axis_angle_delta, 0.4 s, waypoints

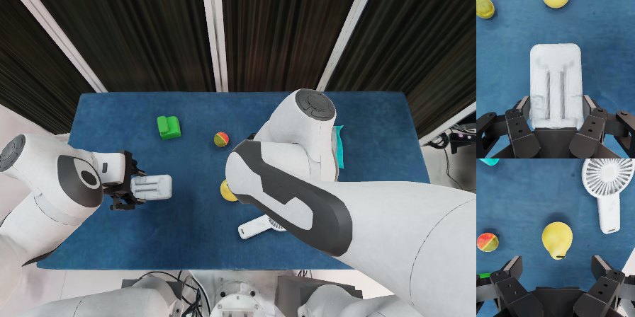R 337 -6 171, -5 29 -96, -99 -16 0, 85. L 297 284 128, 8 -33 -94, -99 -11 -5, 63. Camera 112 7 857, 36 2 -93, 4 -100 -1

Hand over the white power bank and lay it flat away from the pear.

right position: -0.2 1.7 -2.0; rotation: -0.39 0.08 -0.92 2.8; gripper: 8.5
left position: -3.3 5.1 -3.2; rotation: -0.04 0.65 -0.76 4.4; gripper: 2.3
